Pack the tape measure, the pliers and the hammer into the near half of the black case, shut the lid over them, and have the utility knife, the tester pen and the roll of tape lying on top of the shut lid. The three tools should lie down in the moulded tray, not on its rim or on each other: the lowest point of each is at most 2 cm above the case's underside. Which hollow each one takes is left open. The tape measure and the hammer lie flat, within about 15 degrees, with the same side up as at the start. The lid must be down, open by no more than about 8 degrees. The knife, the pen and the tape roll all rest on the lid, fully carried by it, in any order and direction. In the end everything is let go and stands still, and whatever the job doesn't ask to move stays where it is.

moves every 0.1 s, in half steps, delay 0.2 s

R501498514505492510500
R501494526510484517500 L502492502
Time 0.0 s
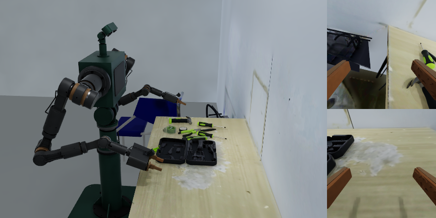C520 R500696591593536492491502400072e361689595 L539694801592538492503472404072e404702803

R505486544517474526500 L502492502
R504484560522468538500e624492298 L500494500
R507476564522464540500e658476303 L500494500
R508480559520462540500 L502496500
R510480559520466540500
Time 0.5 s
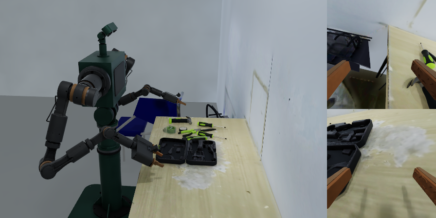C520 R500696606575562524512523404072e384689567 L539695801592538492503472404072e404702803

R514478557520468540500
R513480563523466544500
R512482559521468544500
R513482563521468544500
R513486565521468546500
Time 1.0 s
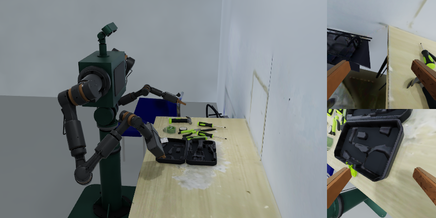C520 R501692625528576559525553419072e425682552 L539694801592538492503472404072e404702803

R514490573512478541500
R513490583502486536500
R513494605485506526500
R517496621467524513500
R511498628465526508500
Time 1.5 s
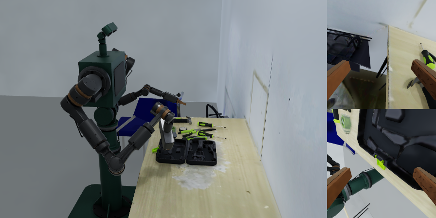C520 R503690644491575566515566427072e454677564 L539694801592538492503472404072e404702803

R511500630465528508500
R512502631466528506500
R513504629466528504500
R511506630468530503500e538464671
R512506631468530501500e515462681
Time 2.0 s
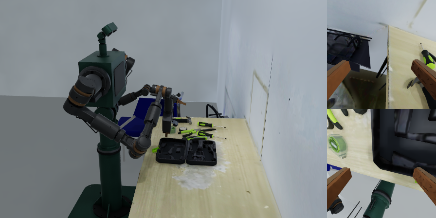C520 R507691682499594535483535408072e478666600 L539694801592538492503472404072e404702803

R508508634468532499500
R510508632468534497500
R511512622467534495500e455430682
R508516612467534491500e423418687
R496522581483518496500
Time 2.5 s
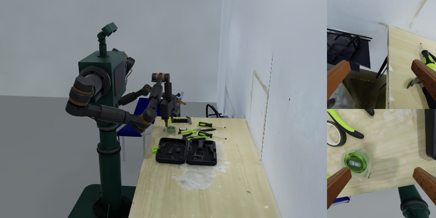C520 R513694715508600502452506412072e480651643 L539694801592538492503472404072e404702803

R498524542
R504518516
R498504504
hold
hold
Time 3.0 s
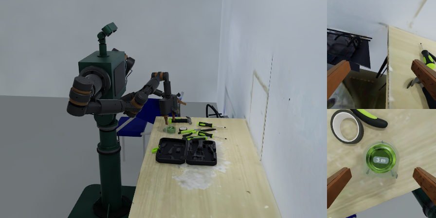C520 R512698727509599494445500417072e469642665 L539694801592538492503472404072e404702803

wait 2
R502522500500512500500
R506540499500524500500
R502546500500514502500
R498546500
R498536498
R498528500
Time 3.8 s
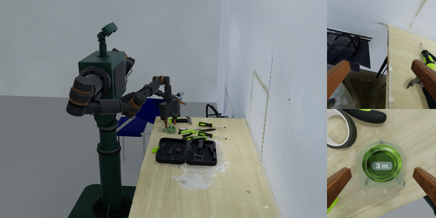C520 R513707727508599494437500423072e467644666 L539694801592538492503472404072e404702803

R500514500500500500460
R500504498500500500460
R500500500500500500460
R500500500500500500460
R500500500500500500460
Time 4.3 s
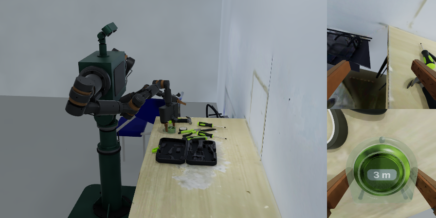C520 R513711727508599493437500423064e466645667 L539694801592538492503472404072e404702803

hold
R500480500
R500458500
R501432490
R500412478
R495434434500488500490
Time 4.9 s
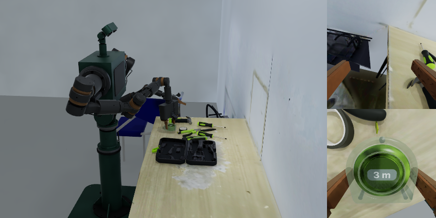C520 R512704727508599493437500422064e468645665 L539694801592538492503472404072e404702803

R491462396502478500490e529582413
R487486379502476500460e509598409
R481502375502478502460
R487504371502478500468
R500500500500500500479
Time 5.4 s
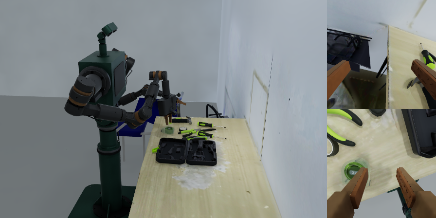C520 R509692700509599495452500412021e475657646 L539694801592538492503472404072e404702803

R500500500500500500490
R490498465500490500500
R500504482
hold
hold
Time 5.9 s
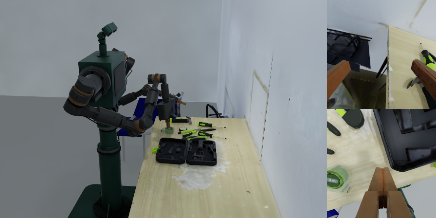C520 R509692692509599495455500411000e476663639 L539694801592538492503472404072e404702803

hold
R500500524500504500514
R501500546500508500512
R502500578500516500536
R501500606500522500528
R499506611500522500540e459448605
R499510607500524500539e451440606
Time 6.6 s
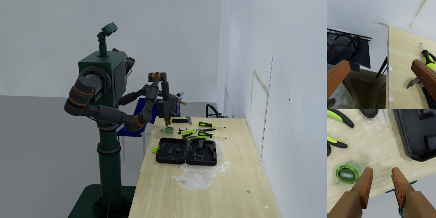C520 R509693709508600495446500416033e473657649 L539694801592538492503472404072e404702803

R494518575500512500527
R496524541498502500516
R502516516
hold
hold
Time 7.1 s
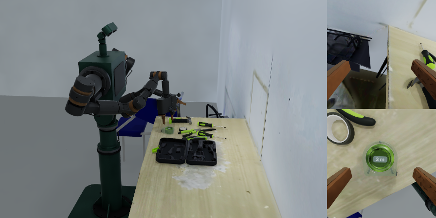C520 R509697725508599493437500423071e466648665 L539694801592538492503472404072e404702803

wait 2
R500518500509502509500
R502536500518504520500
R504550498512504515500
R504554498505502508500
R500542498
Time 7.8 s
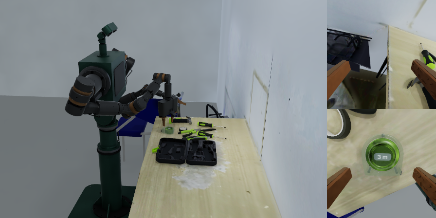C520 R509703726499600502435501424071e467650664 L539694801592538492503472404072e404702803

R498530498
R500516498500500500460
R500504500500500500460
R500500500500500500460
R500500500500500500460
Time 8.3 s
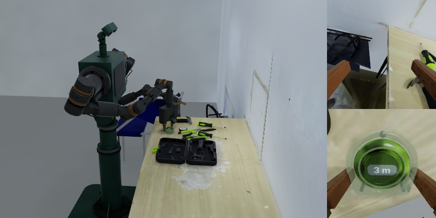C520 R509710726497600503436500424063e466652663 L539694801592538492503472404072e404702803

R500502500500500500460
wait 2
R500480500
R500458500
R501432492
R500412482
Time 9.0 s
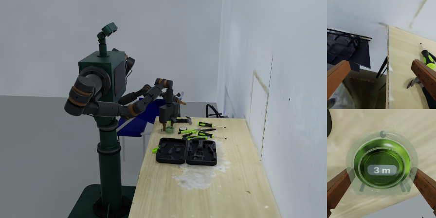C520 R509707725497600502436500423063e467653661 L539694801592538492503472404072e404702803

R498432440500490498490
R496460400500478498490
R492484382502476500490
R493498374502478500490e497574428
R493504372500478500490e489570431
